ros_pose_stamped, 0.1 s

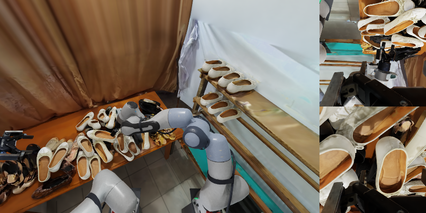R 418 400 200, -5 50 -86, -95 23 19, 88. L 174 693 465, 36 -61 -71, 86 51 0, 88. Camera -129 70 1092, 68 -2 -73, 0 -100 3
right_pose: {position: {x: 0.4176, y: 0.4002, z: 0.2005}, orientation: {x: -0.578, y: 0.772, z: 0.225, w: 0.136}}
right_gripper: {position: 0.0879}
left_pose: {position: {x: 0.1742, y: 0.6933, z: 0.4655}, orientation: {x: 0.457, y: 0.802, z: -0.190, w: 0.334}}
left_gripper: {position: 0.0880}

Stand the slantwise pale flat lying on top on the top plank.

right_pose: {position: {x: 0.4118, y: 0.4002, z: 0.2038}, orientation: {x: -0.578, y: 0.771, z: 0.235, w: 0.128}}
left_pose: {position: {x: 0.1741, y: 0.6933, z: 0.4653}, orientation: {x: 0.457, y: 0.802, z: -0.190, w: 0.334}}
